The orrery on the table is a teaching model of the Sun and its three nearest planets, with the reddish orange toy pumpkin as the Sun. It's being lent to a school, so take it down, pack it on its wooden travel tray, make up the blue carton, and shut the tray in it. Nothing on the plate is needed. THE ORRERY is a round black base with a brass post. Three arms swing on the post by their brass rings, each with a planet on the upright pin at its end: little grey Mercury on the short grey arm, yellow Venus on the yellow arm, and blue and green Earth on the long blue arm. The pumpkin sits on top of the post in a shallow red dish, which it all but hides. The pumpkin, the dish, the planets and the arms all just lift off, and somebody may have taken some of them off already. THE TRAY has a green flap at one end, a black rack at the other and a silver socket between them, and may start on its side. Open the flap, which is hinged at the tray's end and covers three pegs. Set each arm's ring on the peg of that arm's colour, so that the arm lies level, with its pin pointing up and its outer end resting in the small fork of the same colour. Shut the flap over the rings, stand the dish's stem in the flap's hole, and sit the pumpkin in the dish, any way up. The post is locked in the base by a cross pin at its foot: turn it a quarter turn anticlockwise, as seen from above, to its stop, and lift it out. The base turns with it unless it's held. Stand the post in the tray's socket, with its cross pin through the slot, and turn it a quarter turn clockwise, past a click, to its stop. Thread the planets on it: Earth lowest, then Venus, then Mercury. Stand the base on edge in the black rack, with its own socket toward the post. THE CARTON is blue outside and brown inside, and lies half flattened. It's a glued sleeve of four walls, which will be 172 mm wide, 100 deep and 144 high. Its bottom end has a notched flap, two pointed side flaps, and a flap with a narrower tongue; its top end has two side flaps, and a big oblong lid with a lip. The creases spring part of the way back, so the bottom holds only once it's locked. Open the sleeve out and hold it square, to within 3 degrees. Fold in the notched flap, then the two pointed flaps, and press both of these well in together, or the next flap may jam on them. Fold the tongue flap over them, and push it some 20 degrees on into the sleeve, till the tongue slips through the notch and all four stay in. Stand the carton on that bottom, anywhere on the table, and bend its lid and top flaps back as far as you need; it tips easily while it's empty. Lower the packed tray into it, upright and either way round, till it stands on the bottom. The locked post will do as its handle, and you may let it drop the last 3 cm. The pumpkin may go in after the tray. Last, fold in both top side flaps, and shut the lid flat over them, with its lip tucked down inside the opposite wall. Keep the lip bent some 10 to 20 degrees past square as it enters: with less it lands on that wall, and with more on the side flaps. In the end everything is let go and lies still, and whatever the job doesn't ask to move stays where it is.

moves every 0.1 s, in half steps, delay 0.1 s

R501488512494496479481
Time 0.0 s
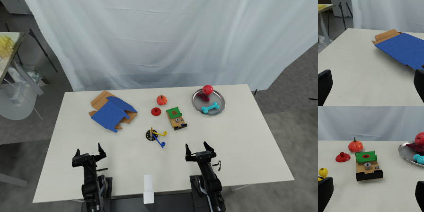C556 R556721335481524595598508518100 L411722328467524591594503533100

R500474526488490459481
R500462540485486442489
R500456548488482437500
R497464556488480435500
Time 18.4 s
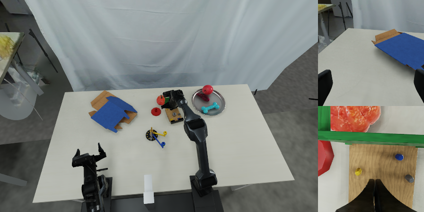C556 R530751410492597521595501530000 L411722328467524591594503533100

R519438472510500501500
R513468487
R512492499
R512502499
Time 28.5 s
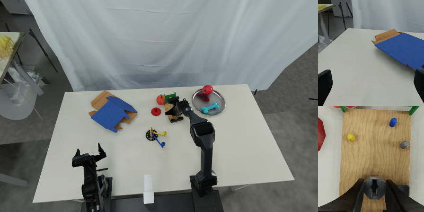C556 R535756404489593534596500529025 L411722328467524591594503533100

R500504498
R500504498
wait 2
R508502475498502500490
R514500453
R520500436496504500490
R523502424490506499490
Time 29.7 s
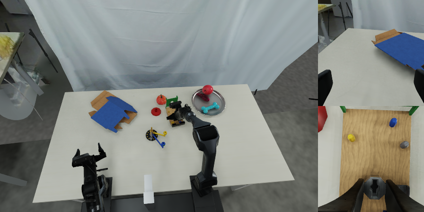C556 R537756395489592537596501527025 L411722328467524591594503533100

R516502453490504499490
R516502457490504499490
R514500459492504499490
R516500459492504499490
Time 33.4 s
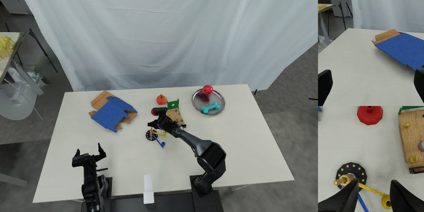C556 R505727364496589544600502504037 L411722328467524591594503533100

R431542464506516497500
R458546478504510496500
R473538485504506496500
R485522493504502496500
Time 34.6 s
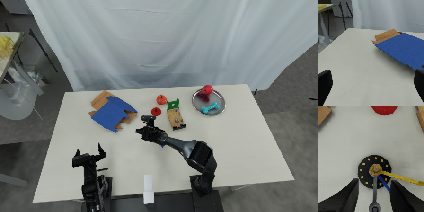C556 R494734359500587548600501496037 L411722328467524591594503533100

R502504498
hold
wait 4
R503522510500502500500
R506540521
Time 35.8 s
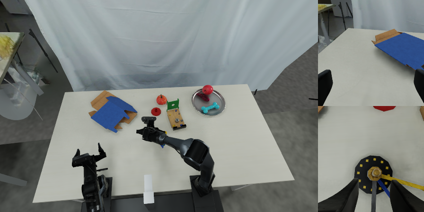C556 R495742362502588547600500496037 L411722328467524591594503533100

R506524519
R507518515
R507514515
R507514513
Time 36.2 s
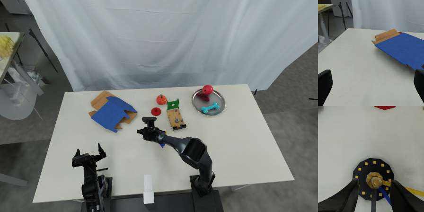C556 R495745363502588547600501496037 L411722328467524591594503533100

R505514514
R505514514
R505512512
R505506511
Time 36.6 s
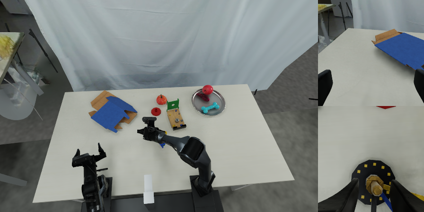C556 R495748365502588547600500496037 L411722328467524591594503533100

R505502509
R505500507502504500495
R506498505502504500495
R506498505500502500494
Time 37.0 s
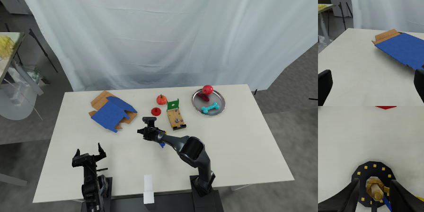C556 R495748365502588548600501495033 L411722328467524591594503533100

R506500503500502500494
R504500502500500500494
R502500500500500500494
R500498500500500500494
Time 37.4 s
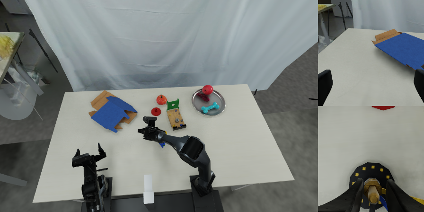C556 R496748366502588548600501494025 L411722328467524591594503533100

R500498500500500500494
R500498500500500500494
R502498500500500500494
R500498500500500500494
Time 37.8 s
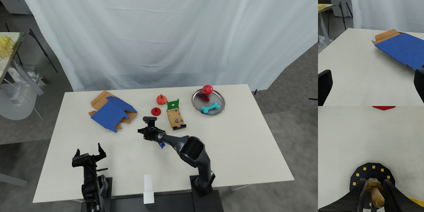C556 R496748366502588548600501494020 L411722328467524591594503533100

R500498500500500500495
R502498500500500500507
hold
hold
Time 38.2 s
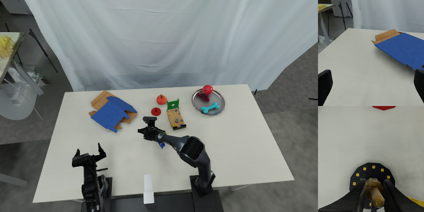C556 R496748366502588548600501494020 L411722328467524591594503533100

hold
hold
R500478500
R500460500
R500438500
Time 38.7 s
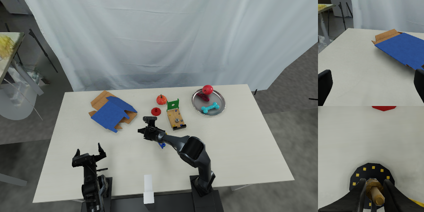C556 R496747365501588548600501495020 L411722328467524591594503533100

R498424500
R498420500
R498418500
R498444500
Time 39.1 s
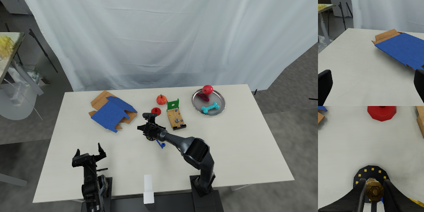C556 R496735366502588548600501495020 L411722328467524591594503533100

R498468500
R496488500
R494492499
R494492501
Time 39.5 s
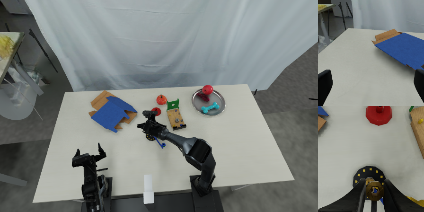C556 R496732366502588548600500495020 L411722328467524591594503533100

R492492501
R492492501
R496496500
hold
hold
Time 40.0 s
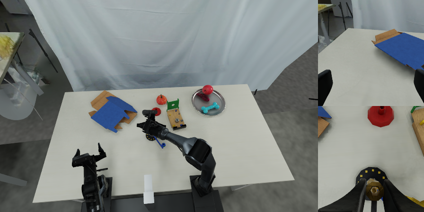C556 R496731366501588548600501495020 L411722328467524591594503533100

hold
R534500527500494500500
R569500559500486498500
R599504581500480498500
R606506590500478498500
R602518588500476498500
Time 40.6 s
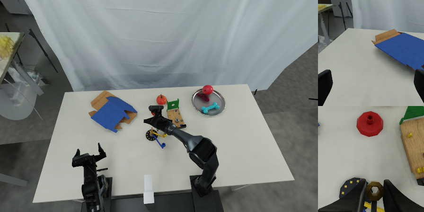C556 R509730377499588547600500501020 L411722328467524591594503533100

R599528585500476498500
R593548583502476498500
R589566580500478498500
R585582576500478498500
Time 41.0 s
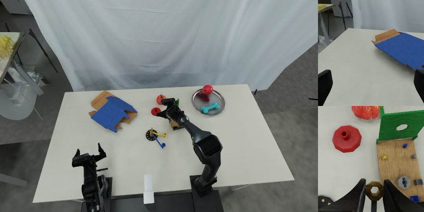C556 R526735391495588547599499513020 L411722328467524591594503533100

R584586574500480498500
R576580567502482498500
R569572563502484498500
R550550549502488500500
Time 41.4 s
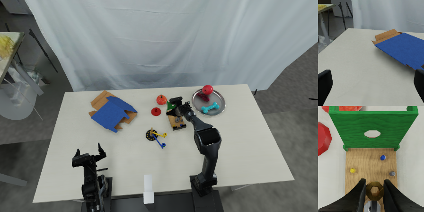C556 R540749401492589544597498523020 L411722328467524591594503533100

R534532541504492500500
R516514528506496503500
R506506519506498503500
R503502512
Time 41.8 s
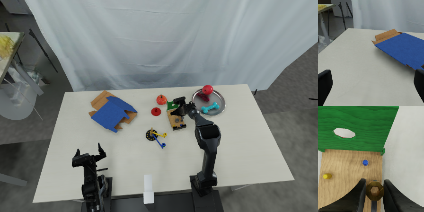C556 R544753404489589544596498527020 L411722328467524591594503533100

R501502512
R503502510
R503502510
R501502508
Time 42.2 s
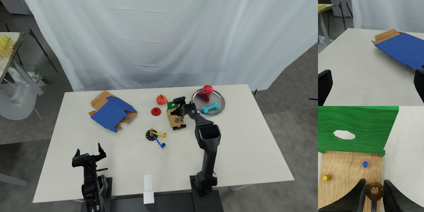C556 R544753405489589545596498527020 L411722328467524591594503533100

R501500506
hold
hold
hold
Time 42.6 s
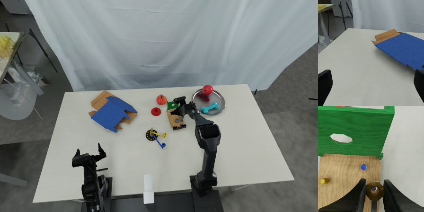C556 R544753406489588546596498527020 L411722328467524591594503533100

hold
R500506500
R500510500
R498512498
R498516496498500498500
R498518496
R499522494
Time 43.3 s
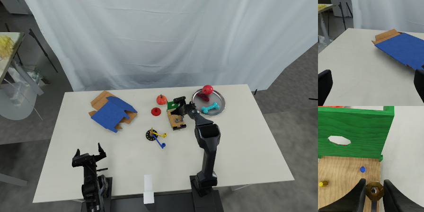C556 R544754407489588546596498527020 L411722328467524591594503533100

R497524494
R497522492
R497522490
R497522486
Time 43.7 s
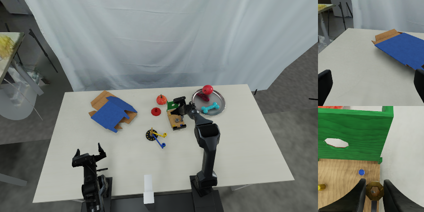C556 R544755408489587548596498526020 L411722328467524591594503533100

R497522484494498497514
R497522484494498497511
R497520484494498497505
R497512488
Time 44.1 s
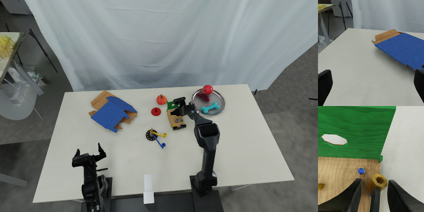C556 R544757407489588546596498527031 L411722328467524591594503533100

R497504494
hold
hold
hold
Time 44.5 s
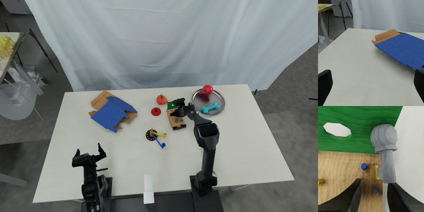C556 R543758406489588546596498527031 L411722328467524591594503533100

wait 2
R505474488
R508450475
R510412477494496499495
R509390485490490499495
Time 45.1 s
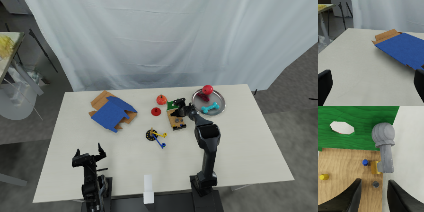C556 R544752403489589545596498527029 L411722328467524591594503533100

R507402507480482496500
R506420525474476496500
R504448524474478498500
R505474514476482498500
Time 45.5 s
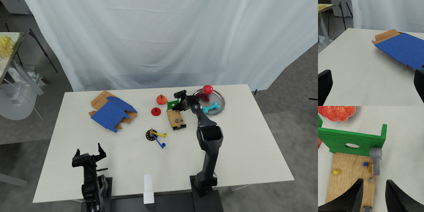C556 R545737406488593534593498538026 L411722328467524591594503533100

R504490504484490501500
R502496500492494501500
R502496500
R500494502
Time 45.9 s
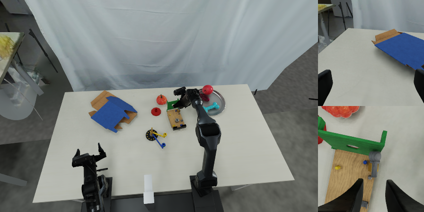C556 R545737407488595528591500542026 L411722328467524591594503533100

R502494502
R502494502
R502496502
hold
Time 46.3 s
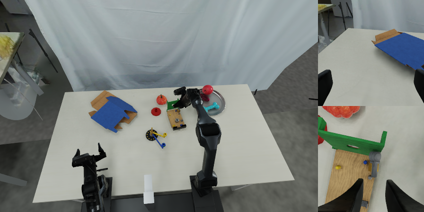C556 R545736407487595527591501542026 L411722328467524591594503533100

hold
hold
hold
R495512506
R493524507
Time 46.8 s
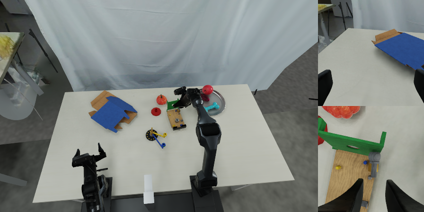C556 R545736407486595527591501542026 L411722328467524591594503533100

R493530511
R491526511
R489520509
R489518509
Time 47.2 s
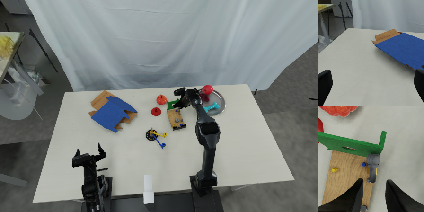C556 R545741408487596526591501542026 L411722328467524591594503533100

R487518507
R487520507
R487520507
R489516505
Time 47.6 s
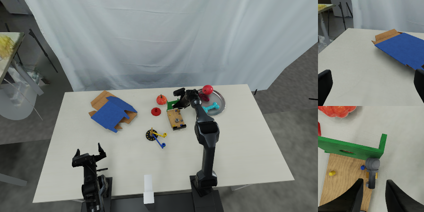C556 R545743409487595527591501542026 L411722328467524591594503533100

R490510501
R490506501
R492504499
R490504499
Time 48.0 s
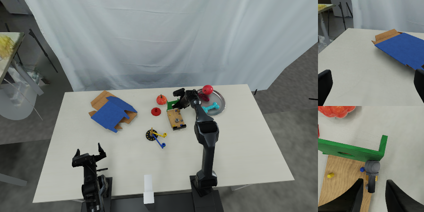C556 R545744410487595527591501542026 L411722328467524591594503533100

R490504499502500500495
R492504499502500500495
R496504498500500500495
R498500498500500500495
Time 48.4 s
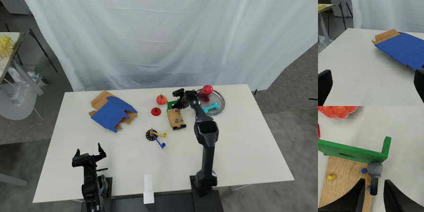C556 R543745410486595527590501543020 L411722328467524591594503533100

R500498500500500500495
R502498500500502500495
R502498500500502500495
R502498500500500500495
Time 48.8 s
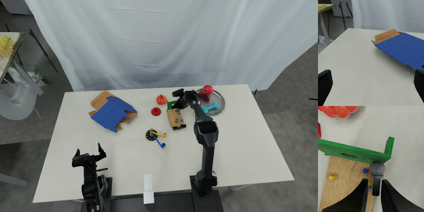C556 R543745410486595527591501542014 L411722328467524591594503533100

R502498500500500500495
R502498500500500500495
R502498500500500500495
R500498500500500500495
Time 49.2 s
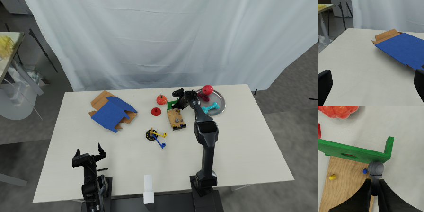C556 R543745410486595527591501542008 L411722328467524591594503533100

R502498500500500500495
R502498500500500500495
R500498500500500500507
hold
hold
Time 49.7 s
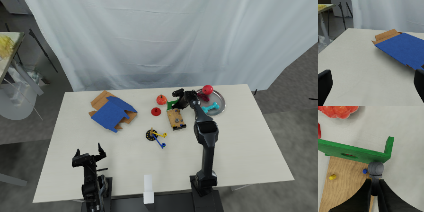C556 R543745410486595527591501542008 L411722328467524591594503533100

hold
R504482496510500505500
R507466493517500508500
R511450491531500513500
R511442493539500516500
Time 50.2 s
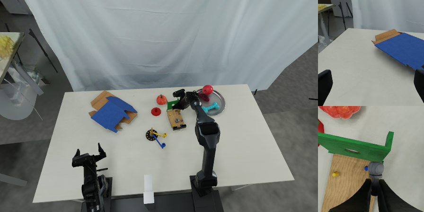C556 R544741407483593533591502542008 L411722328467524591594503533100

R508458499531500511500
R503478506518500506500
R501492508508500503500
R504500504
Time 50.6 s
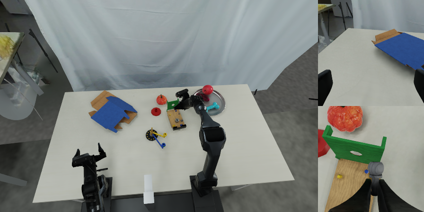C556 R544736407478587544591501542008 L411722328467524591594503533100

R504500504
R504500504
R502500504
hold
